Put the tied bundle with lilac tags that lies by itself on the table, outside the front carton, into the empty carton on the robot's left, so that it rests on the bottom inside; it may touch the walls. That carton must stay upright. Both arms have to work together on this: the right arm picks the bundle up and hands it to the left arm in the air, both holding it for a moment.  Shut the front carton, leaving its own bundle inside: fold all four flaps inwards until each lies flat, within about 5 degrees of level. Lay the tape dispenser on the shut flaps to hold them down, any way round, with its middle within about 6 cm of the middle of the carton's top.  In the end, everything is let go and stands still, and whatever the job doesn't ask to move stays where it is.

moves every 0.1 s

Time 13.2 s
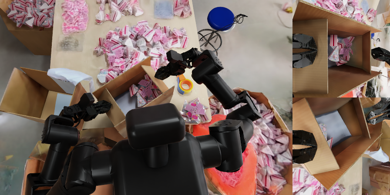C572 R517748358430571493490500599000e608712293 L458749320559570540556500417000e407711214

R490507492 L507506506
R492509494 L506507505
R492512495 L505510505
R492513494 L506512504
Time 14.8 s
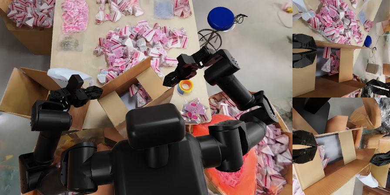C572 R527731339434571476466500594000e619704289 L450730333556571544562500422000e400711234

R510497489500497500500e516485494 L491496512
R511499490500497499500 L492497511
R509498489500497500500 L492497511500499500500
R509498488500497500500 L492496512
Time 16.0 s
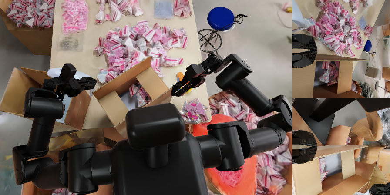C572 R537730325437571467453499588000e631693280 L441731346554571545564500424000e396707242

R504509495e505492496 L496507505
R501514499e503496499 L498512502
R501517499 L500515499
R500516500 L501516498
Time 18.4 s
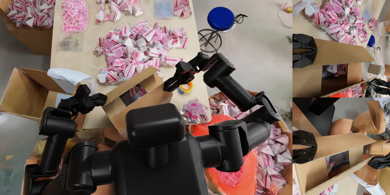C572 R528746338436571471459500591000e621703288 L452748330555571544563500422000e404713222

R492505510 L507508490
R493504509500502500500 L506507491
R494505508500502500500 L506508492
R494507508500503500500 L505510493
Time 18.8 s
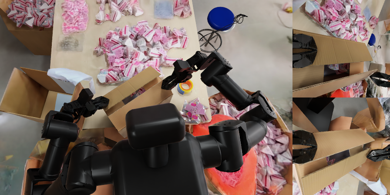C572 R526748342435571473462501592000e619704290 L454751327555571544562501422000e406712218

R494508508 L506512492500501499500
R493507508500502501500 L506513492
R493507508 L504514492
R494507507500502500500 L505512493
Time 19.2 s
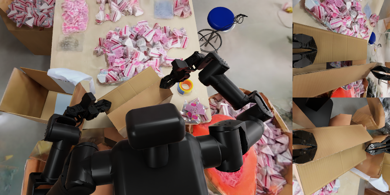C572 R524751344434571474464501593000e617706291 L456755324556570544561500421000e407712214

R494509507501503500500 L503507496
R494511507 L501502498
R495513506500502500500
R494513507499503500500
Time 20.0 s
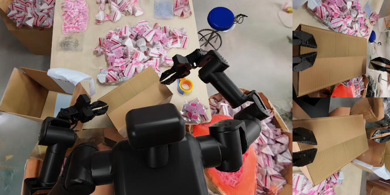C572 R526752354432570481473501596013e615706293 L451749319558570542559499419015e407709210

R528470534501508499520 L466465483500501501522
R526469534501508500528 L466465483500501501530
R527469534501508500520 L467464483501501501521
R527468534501508500528 L466464484501501501530
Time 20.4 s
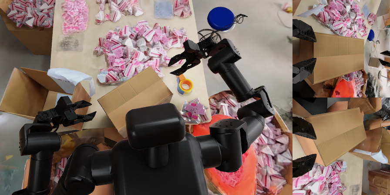C572 R537740367430571488484501599043e617701296 L438735311559570540557499418047e406705205

R528468534501508500520 L466465484501501501521
R517481522501505500513 L478480492501499501514
R505493509501502500505 L491494498500499500505
hold
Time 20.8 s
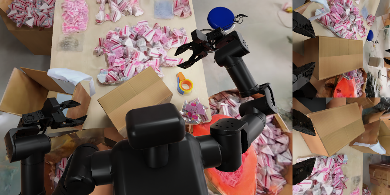C572 R543733374430571493489500599059e618698299 L431728308559570540556500417064e406703203

hold
hold
hold
R499506503499502500500e498503499
R500523509499508500500e495510495
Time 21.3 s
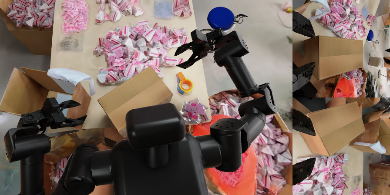C572 R543735375430571495492500600059e617700298 L431728308559570540556500417064e406703203

R502546516498515500500e492520489
R506570516496521498500e488529483
R513590512495525496500e484534476
R522603501494527494500e483536470
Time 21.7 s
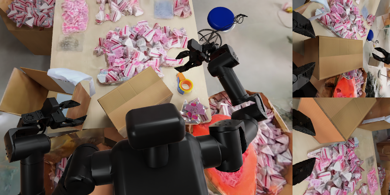C572 R548764384435575516525501597059e612710291 L431728308559570540556500417064e406703203

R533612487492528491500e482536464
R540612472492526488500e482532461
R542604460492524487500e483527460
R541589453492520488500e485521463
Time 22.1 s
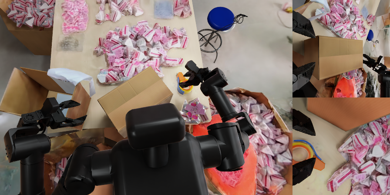C572 R565806374458586529559501581059e605721278 L431728308559570540556500417064e406703203

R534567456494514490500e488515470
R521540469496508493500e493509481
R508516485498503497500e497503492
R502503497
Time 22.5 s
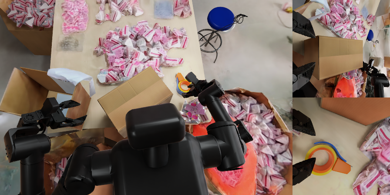C572 R572820364469591528566500575059e602725271 L431728308559570540556500417064e406703203

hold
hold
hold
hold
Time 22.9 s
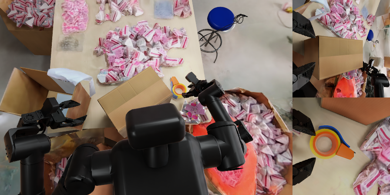C572 R573821364469591528567500575059e602725271 L431728308559570540556500417064e406703203

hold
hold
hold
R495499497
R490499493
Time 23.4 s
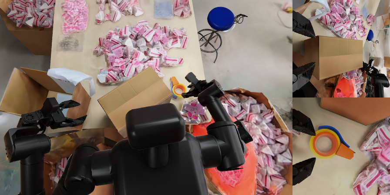C572 R572820364469591528567499574059e602725270 L431728308559570540556500417064e406703203

R487499490
R487500489499500501500
R487500490
R491500492
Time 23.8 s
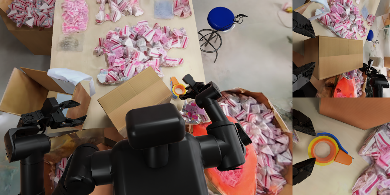C572 R568820361469591528567500574059e601726268 L431728308559570540556500417064e406703203

R490501493
R488502492
R485503491
R486503490
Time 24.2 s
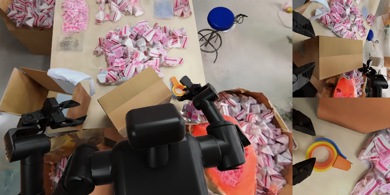C572 R563820358469591528567500574059e599727266 L431728308559570540556500417064e406703203

R490502493
R493507498
R495511502
R495512503
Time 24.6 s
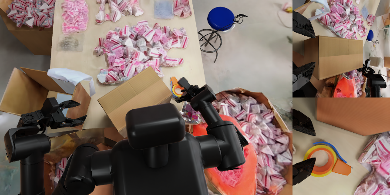C572 R560823357468591528567500574059e597728266 L431728308559570540556500417064e406703203

R495511504
R495510504
R496508503
R496507503
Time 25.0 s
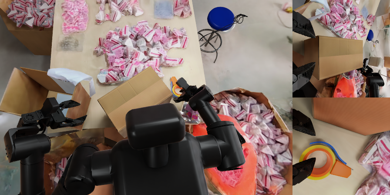C572 R559827358468591528567501574059e595729268 L431728308559570540556500417064e406703203

R497507503
R496507503
R497506503
R497505502
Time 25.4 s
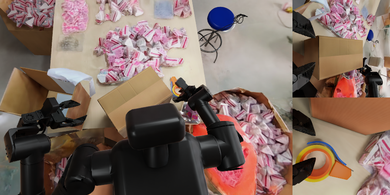C572 R558830359468591528567501574059e593729269 L431728308559570540556500417064e406703203

R498505502
R497504502
R498504502
R497504502
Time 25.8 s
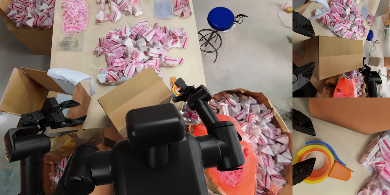C572 R557831359468591528567501574059e592730270 L431728308559570540556500417064e406703203

R498504502
R497504502
R498504502
R498504501
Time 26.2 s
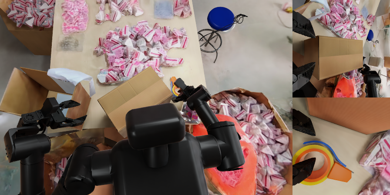C572 R557833360468591528567501574059e591730271 L431728308559570540556500417064e406703203

R498504502
R498504502
R498503502
R498502501500501500460
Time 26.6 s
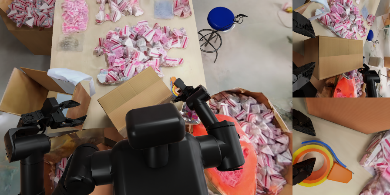C572 R556834360468591528567501574059e590730272 L431728308559570540556500417064e406703203

R499501501500501500460
R499500500500500500460e503498503
R500501499499500500468
R500502497499499500472
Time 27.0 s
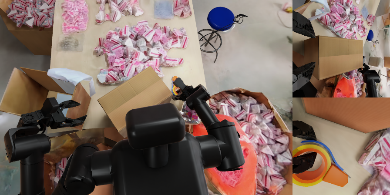C572 R556834362469590529568500574030e591730273 L431728308559570540556500417064e406703203

R500502497499499500472
R501502497499500500472
R500502497
R500502497
R500502497
R500502497
R500502497
R500502497
R500502497
R500502497
R500498496
R500494495499499500490
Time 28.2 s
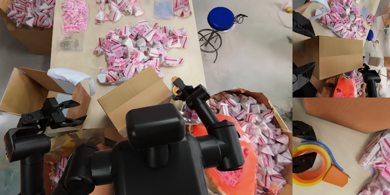C572 R556834360469591528567501574030e591729272 L431728308559570540556500417064e406703203

R500476496
R501458501
R501445506
R502442505502498500490
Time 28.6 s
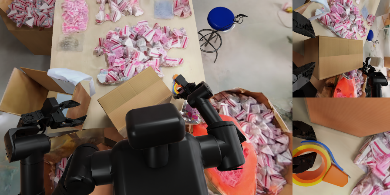C572 R556817359469591526567502574030e597727270 L431728308559570540556500417064e406703203

R504441506502496500490
R506441508502494500490
R510442510502492499490
R512441512502490499490
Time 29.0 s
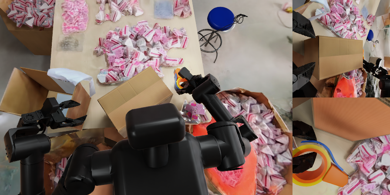C572 R558795360466591523560503580030e608721272 L431728308559570540556500417064e406703203

R513440513502489499490
R514441512502489499490
R514441513503489499490
R515441513502489499490
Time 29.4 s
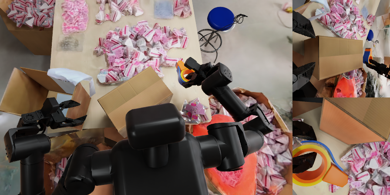C572 R562773362462591517547503588030e618710280 L431728308559570540556500417064e406703203

R508443512502489499490
R501445513503490499490
R486451510502490500490
R477455510502491500490
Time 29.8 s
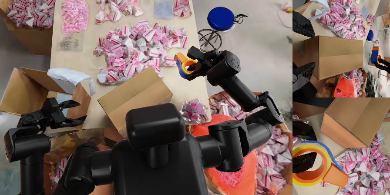C572 R560753365460591512534503594030e622700289 L431728308559570540556500417064e406703203

R465459509502491500490
R457462510503491499490
R451463509503490500490
R450462509502490501490
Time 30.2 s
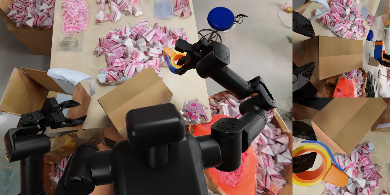C572 R543740367459591507521502598030e616695303 L431728308559570540556500417064e406703203

R451463509502491500490
R451463509502491500490
R470476507502494500490
R491489506
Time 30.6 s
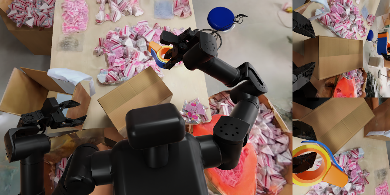C572 R528730369458591504512501599030e607690315 L431728308559570540556500417064e406703203

R501498502
hold
R501499501
R501499501
hold
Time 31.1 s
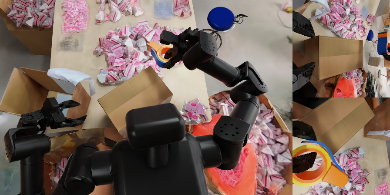C572 R528729369458591504512501599030e605691315 L431728308559570540556500417064e406703203

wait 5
R478521479500493499490e490513499
R431562426499475497490e467541494
R440554430497478498490e470536495
R427552398495473501490e463543487
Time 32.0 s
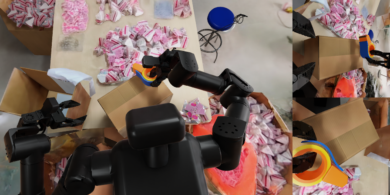C572 R509746349461592496488499599029e597701313 L431728308559570540556500417064e406703203

R434535412501476504490e465539485
R454524423495481503490e477526488
R489504483499497501490
R499499502
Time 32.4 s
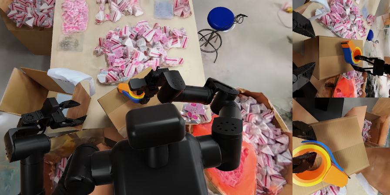C572 R495754328461591487470501595029e590709310 L431728308559570540556500417064e406703203

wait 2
R499501499
R499503499
R499505499
R499505500
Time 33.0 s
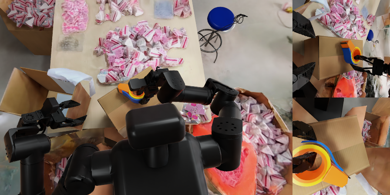C572 R494755328460591487470501595029e590710309 L431728308559570540556500417064e406703203

R500505500
R500505500
R500505500
R500505500
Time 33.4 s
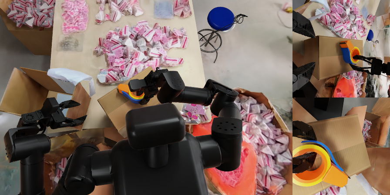C572 R494757328460591487470501595029e590711309 L431728308559570540556500417064e406703203

R500505500
R500505500
R500505500
R500500500
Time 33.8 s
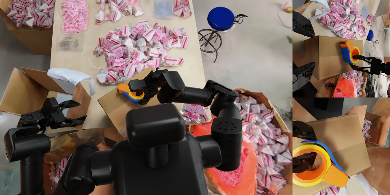C572 R494757328460591487469500595029e590711308 L431728308559570540556500417064e406703203

hold
hold
hold
R500501500500500500528
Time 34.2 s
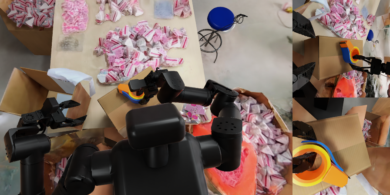C572 R494757328460591487470500595030e590711308 L431728308559570540556500417064e406703203

R500501500500500500528
R500501499500500500524
R500501500500500500511
hold
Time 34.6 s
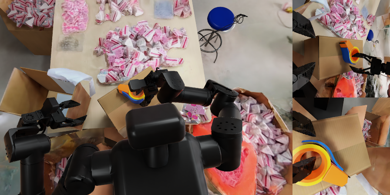C572 R494757328460591487470500595055e590711308 L431728308559570540556500417064e406703203

hold
hold
hold
R506488501
R511475503
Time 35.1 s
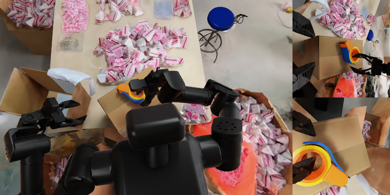C572 R495756328460591486469501595056e590711309 L431728308559570540556500417064e406703203

R521461509501500500523
R529455511501500500523
R534457519502501500533
R535461526502501500523
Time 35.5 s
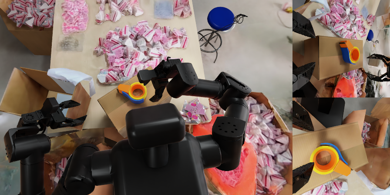C572 R507738332460591486469501595084e599701312 L431728308559570540556500417064e406703203

R535465533501501500515e530468504
R533466538501501500506e528465504
R535465544502502500500
R534466541
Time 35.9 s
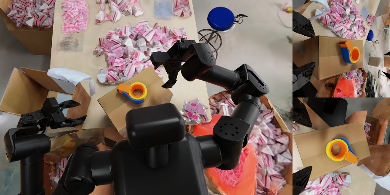C572 R518727344460590485468501595095e608691313 L431728308559570540556500417064e406703203

R533467540
R532467539e517464503
R533466539e516461503
R536464542502502499500
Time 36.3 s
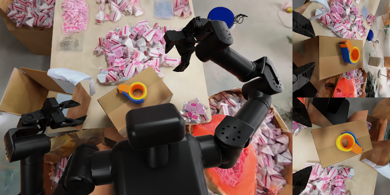C572 R531714359460590485468501595095e614679314 L431728308559570540556500417064e406703203

R521478525
R507493508
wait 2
R500501499e501501499
R499505499500502502500e503504496
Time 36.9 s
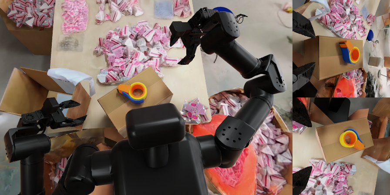C572 R536709365460591487470500595095e614675315 L431728308559570540556500417064e406703203

R497510498499505506500e507509492
R498516498497508508500e509514487
R500521499496510509500e511517484
R502525498496512509500e513519479
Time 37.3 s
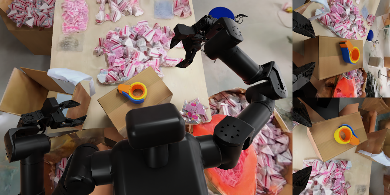C572 R534715365447584491482499598095e618681309 L431728308559570540556500417064e406703203

R506528497496515509500e515519475
R509531496495517508500e517518471
R515535495494519506500e518515469
R521537493494520504500e518512467
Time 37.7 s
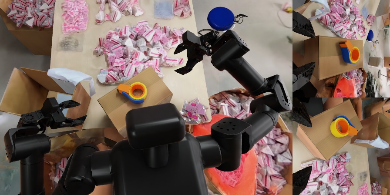C572 R538726365436577502507504600095e625687298 L431728308559570540556500417064e406703203

R527539491494520501500e519508465
R530540487494519499500e518504465
R533540483494518496500e517500466
R536540480494517494500e516496468
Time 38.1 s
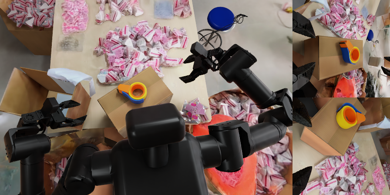C572 R549741361440578514535510593095e631689285 L431728308559570540556500417064e406703203

R536537477495515492500e515493471
R536535475495514491500e513490475
R534530473495511490500e511489479
R532526473495509490500e509489483
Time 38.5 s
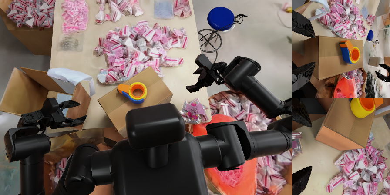C572 R563753352453586520553510584095e636685275 L431728308559570540556500417064e406703203

R526521477496506491500e507489487
R521517480497504493500e505490490
R515511484498503495500e504493493
R510507489498502496500e502496496
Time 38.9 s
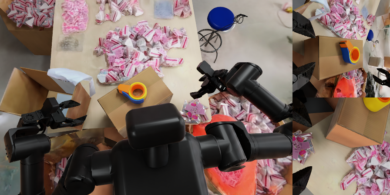C572 R570759345461590520559508581095e638682272 L431728308559570540556500417064e406703203

R505503495e501498500
hold
hold
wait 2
R499508500500502501500e499506496
